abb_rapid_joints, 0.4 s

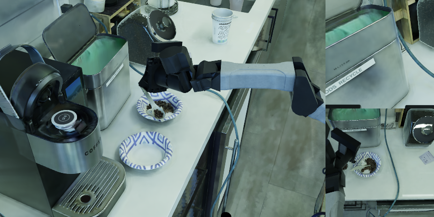R joints 15 150 144 -15 37 29, 691 101 133, 88 -38 -28, -46 -85 -27, 7. Camera 258 899 790, 32 -70 -64, -91 -42 0
MoveAbsJ [15.3,149.9,144.2,-14.7,37.2,28.8], vmax, fine, tool0;
g_MoveTo 7.4;

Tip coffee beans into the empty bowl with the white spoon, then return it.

MoveAbsJ [19.6,153.0,143.2,-9.2,29.8,23.4], vmax, fine, tool0;
g_MoveTo 0.2;
